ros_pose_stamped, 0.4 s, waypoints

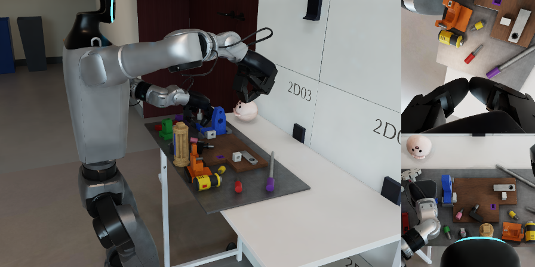R 331 -163 221, -23 -7 -97, 94 26 -24, 0, tips -13 83 122, -12 91 121, -50 44 58. L 333 170 33, 1 3 -100, 100 2 1, 16, tips 7 72 122, 10 96 128, 46 41 54. Camera -90 -920 514, 34 85 -40, 93 -37 1
right_pose: {position: {x: 0.3308, y: -0.1627, z: 0.2213}, orientation: {x: -0.599, y: -0.792, z: 0.097, w: 0.069}}
right_gripper: {position: 0.0000}
right_thumb: {thumb_x: -0.0128, thumb_y: 0.0833, thumb_z: 0.1217}
right_index: {index_x: -0.0121, index_y: 0.0912, index_z: 0.1206}
right_middle: {middle_x: -0.0502, middle_y: 0.0439, middle_z: 0.0584}
left_pose: {position: {x: 0.3329, y: 0.1697, z: 0.0332}, orientation: {x: -0.700, y: -0.714, z: -0.014, w: 0.008}}
left_gripper: {position: 0.0159}
left_thumb: {thumb_x: 0.0074, thumb_y: 0.0723, thumb_z: 0.1217}
left_index: {index_x: 0.0097, index_y: 0.0956, index_z: 0.1278}
left_middle: {middle_x: 0.0460, middle_y: 0.0405, middle_z: 0.0541}

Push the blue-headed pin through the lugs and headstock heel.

right_pose: {position: {x: 0.3315, y: -0.1618, z: 0.2213}, orientation: {x: -0.600, y: -0.791, z: 0.096, w: 0.070}}
right_thumb: {thumb_x: -0.0127, thumb_y: 0.0838, thumb_z: 0.1213}
right_index: {index_x: -0.0122, index_y: 0.0916, index_z: 0.1208}
left_pose: {position: {x: 0.3333, y: 0.1653, z: 0.0332}, orientation: {x: -0.708, y: -0.706, z: -0.018, w: 0.007}}
left_gripper: {position: 0.0000}
left_index: {index_x: 0.0097, index_y: 0.0957, index_z: 0.1278}
